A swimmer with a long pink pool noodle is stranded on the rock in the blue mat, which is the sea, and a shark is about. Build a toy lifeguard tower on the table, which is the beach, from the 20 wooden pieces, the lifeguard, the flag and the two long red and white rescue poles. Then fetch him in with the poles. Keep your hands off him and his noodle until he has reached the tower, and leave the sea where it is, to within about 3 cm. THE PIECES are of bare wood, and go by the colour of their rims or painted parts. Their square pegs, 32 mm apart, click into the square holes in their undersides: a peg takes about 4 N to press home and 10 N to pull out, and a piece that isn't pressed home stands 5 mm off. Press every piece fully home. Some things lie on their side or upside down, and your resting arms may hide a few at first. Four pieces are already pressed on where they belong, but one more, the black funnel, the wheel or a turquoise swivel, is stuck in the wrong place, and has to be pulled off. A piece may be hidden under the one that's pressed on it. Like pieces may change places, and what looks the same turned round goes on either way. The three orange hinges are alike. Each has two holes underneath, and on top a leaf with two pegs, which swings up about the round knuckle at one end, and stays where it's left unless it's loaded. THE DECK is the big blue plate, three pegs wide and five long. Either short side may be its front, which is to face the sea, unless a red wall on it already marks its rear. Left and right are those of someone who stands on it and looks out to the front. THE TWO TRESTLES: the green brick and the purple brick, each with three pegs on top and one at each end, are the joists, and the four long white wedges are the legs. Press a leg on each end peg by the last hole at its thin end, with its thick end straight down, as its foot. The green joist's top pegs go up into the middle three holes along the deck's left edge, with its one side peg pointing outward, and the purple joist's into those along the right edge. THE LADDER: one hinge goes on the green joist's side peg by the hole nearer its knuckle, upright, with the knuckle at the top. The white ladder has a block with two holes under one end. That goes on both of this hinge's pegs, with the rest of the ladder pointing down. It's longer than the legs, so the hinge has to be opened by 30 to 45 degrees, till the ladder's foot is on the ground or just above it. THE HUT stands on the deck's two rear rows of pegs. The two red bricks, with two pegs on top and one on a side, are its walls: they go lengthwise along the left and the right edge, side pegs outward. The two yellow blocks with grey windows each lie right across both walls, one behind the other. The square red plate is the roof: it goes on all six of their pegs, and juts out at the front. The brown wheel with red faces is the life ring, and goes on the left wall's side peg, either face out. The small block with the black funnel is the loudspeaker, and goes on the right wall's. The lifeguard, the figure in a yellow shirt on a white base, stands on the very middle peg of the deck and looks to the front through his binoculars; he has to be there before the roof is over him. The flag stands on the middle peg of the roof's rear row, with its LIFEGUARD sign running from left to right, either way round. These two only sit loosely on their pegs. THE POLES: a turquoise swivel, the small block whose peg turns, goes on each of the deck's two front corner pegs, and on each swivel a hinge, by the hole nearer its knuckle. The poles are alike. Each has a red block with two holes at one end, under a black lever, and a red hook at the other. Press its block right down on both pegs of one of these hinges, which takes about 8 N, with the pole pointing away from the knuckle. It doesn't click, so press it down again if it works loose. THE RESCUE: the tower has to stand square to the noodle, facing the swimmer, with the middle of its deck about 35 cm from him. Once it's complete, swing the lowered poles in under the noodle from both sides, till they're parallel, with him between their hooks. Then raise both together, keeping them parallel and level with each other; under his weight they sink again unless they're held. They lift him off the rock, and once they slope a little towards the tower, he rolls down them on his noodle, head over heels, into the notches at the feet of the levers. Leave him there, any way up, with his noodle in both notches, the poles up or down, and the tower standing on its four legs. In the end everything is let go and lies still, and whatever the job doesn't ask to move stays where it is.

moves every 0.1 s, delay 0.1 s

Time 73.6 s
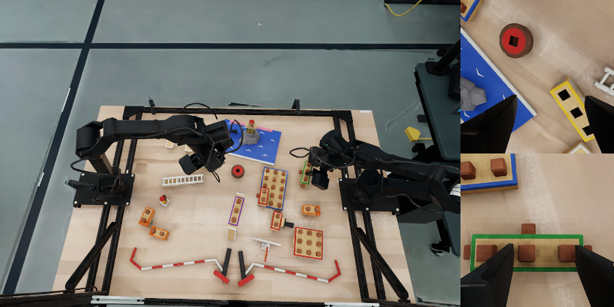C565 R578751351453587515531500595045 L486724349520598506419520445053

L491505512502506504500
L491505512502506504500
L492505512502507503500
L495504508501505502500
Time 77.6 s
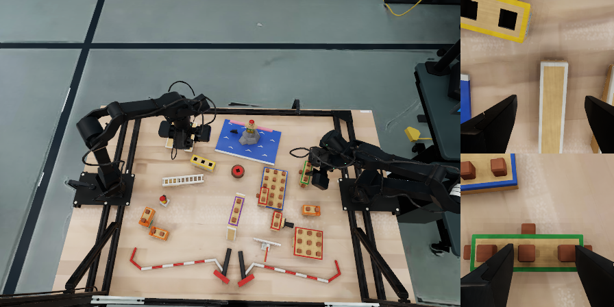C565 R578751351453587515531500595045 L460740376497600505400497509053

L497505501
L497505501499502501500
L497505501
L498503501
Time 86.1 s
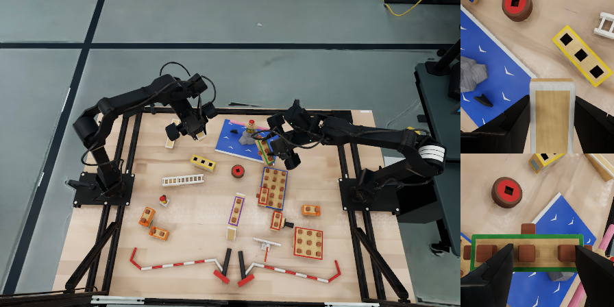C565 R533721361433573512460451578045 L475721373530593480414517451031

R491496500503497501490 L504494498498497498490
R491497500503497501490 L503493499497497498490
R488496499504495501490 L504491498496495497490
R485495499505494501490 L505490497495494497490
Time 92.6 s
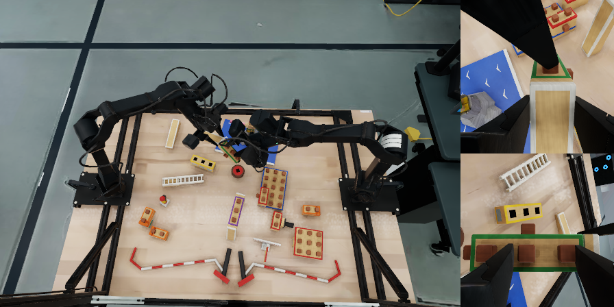C565 R502717356423563505442427535045 L492713363554576464439506421031

R499495501501500502490 L500502499
R499496500501500501490 L500501500
R499496500500500500490 L500500500
R499497500 L500500500
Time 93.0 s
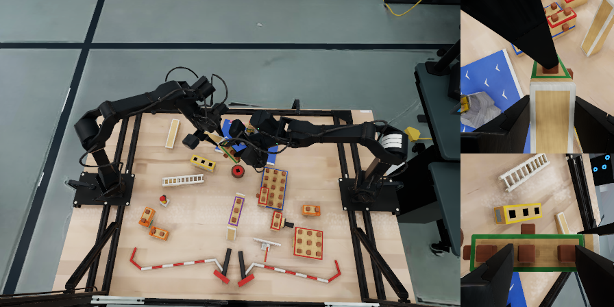C565 R502717356423563505442426535045 L492713363553577464438506422031

R500500500 L499500500
R500501499500500500490 L499500500
R501502499 L500499500500500499490
R501501500
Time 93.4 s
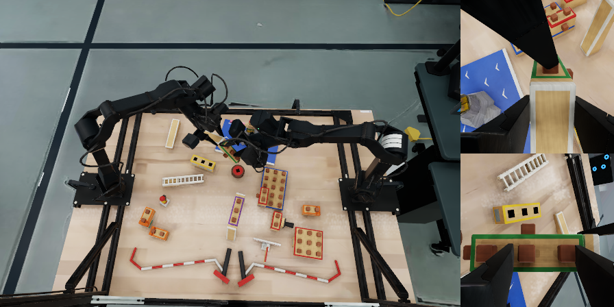C565 R502717356422563506443426535045 L492713363553577464438506422031

hold
hold
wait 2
L500500501500500500514
L500500500500500500512
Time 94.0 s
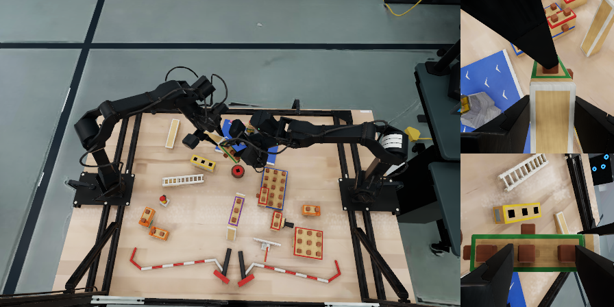C565 R502717356422563506443426535045 L492713363553576464438506422031

L500499501500500500510
R500502500
R500502500
hold
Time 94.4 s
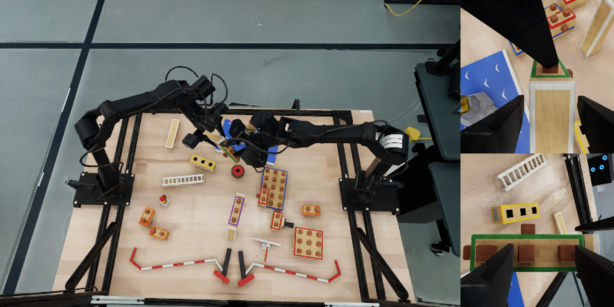C565 R502717356422562506443425534045 L492713363553576463438506422042

L496495502
L493491504
L492490504
L492491505
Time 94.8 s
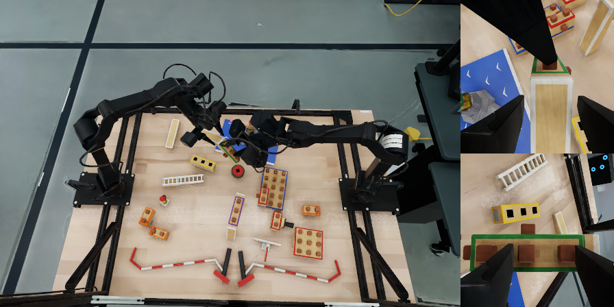C565 R502717357422562506443425534045 L490710364553576463438505422042

L490491506502500500500
L489491506
L490490506502501500500
L490491506
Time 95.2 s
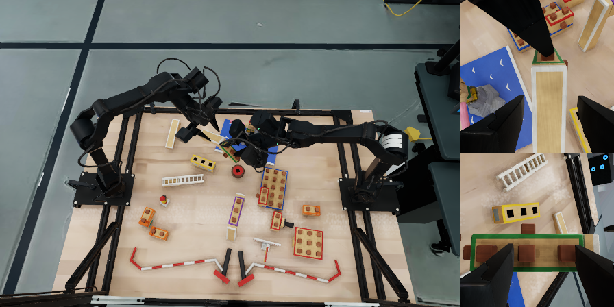C565 R502717357422562506443425534045 L486707366553577465438507422042

L489497507504503501500
L488503507506504502500
L488505507507505502500
L488506508507504502500
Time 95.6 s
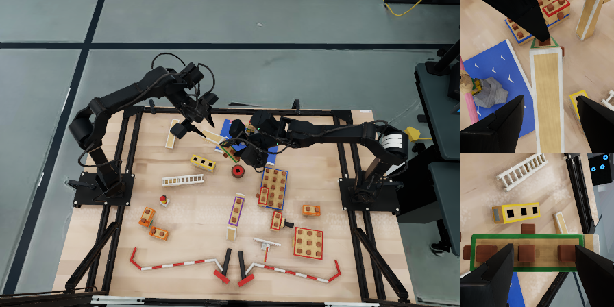C565 R502717357422562506443425534045 L482706369551580467434511425042

L491504506505503501500
L491505505506504502500
L490506505507505502500
L488509505507505503500
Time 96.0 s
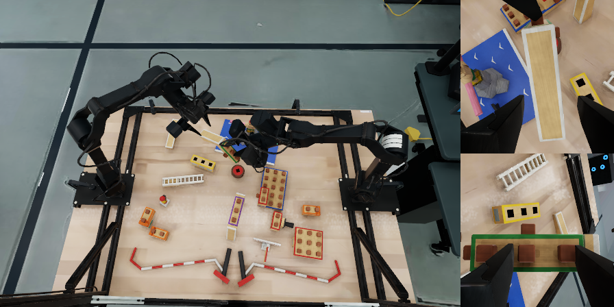C565 R502717357422562506443425534045 L478708371547583471430515430042

L488509506507505503500
L492505504505503502500
L493506503504504502500
L491508504505505502500
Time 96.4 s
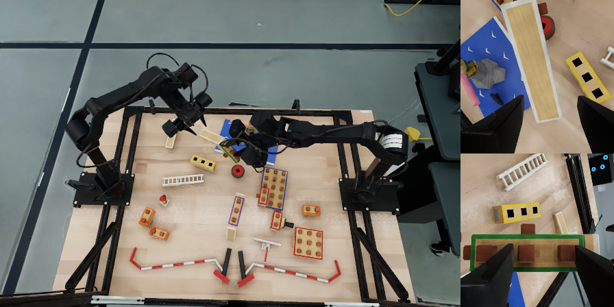C565 R502717357422562506443425534045 L474711373543587475425519436042

L488510505507506503500
L488509505507506503500
L493506503504504502500
L493506503504504502511
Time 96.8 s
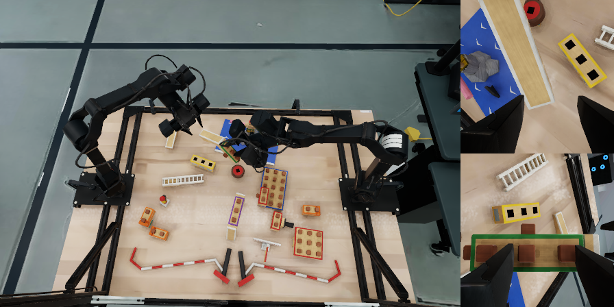C565 R502717357422562506443425534045 L470714374538590479420521444042

L490507504505505503511
L488509505506507504507
L488509504506507504500
L493506502504504502500
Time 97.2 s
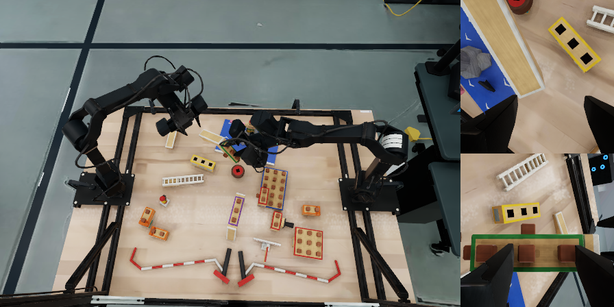C565 R502717357422562506443425534045 L467717376533593483415522451052

L492505502504504502500
L490507503504505503500
L488509504505507504500
L488509504506507504500
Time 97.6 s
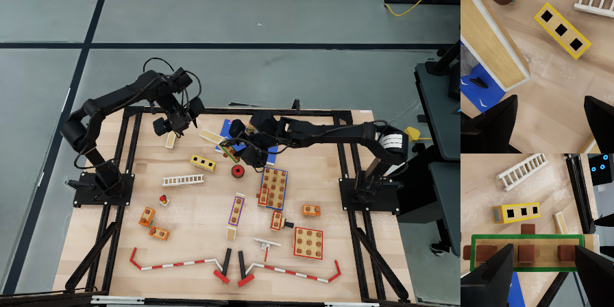C565 R502717357422562506443425534045 L463720377529595486411521459053

L488509504506507504500
L488509503505507504500
L488508503504507504500
L487509503504507505500
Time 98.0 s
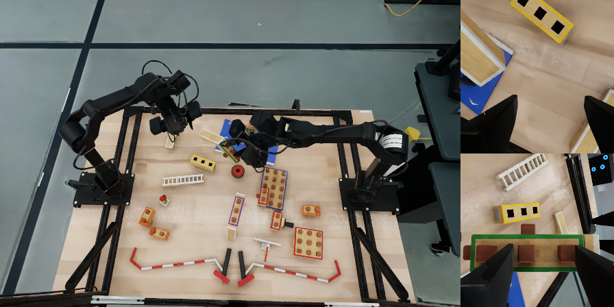C565 R502717357422562506443425534045 L458723378523597490407519469053

L488509503505508505500
L487509503504508505500
L487508503504508504500
L488508503504507504500
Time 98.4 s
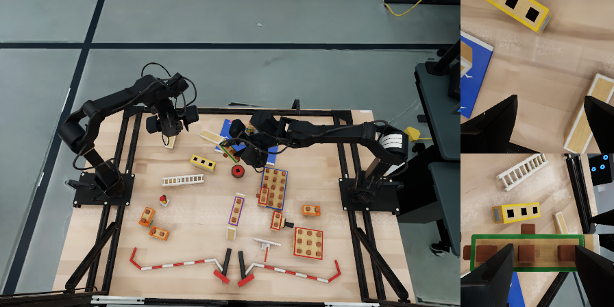C565 R502717357422562506443425534045 L453727379516599494403514482053

L488508502504507505500
L488509502504507505500
L487509502503508505500
L487509502503508505500
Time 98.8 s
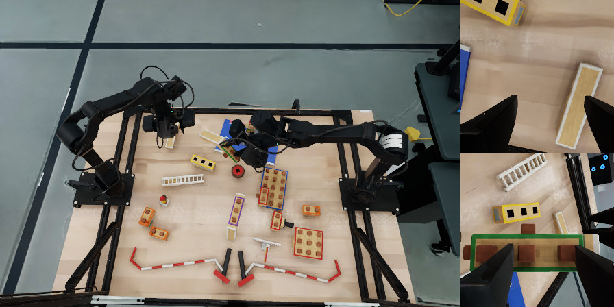C565 R502717357422562506443425534045 L448731380509600498401509493053

L492505501502505503500
L493505501502505503500
L492507501502505503500
L490508501502506503500
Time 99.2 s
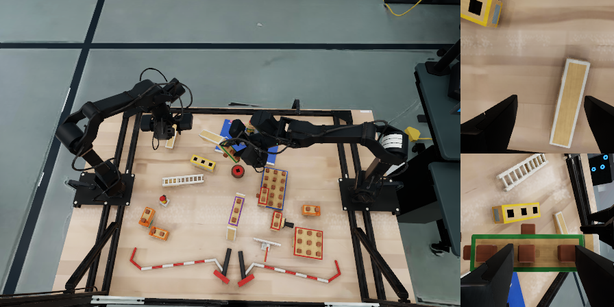C565 R502717357422562506443425534045 L445733380505600500400505500053

L491507501502505503500
L492506501501505503500
L493506501501504503500
L496503501501503502500
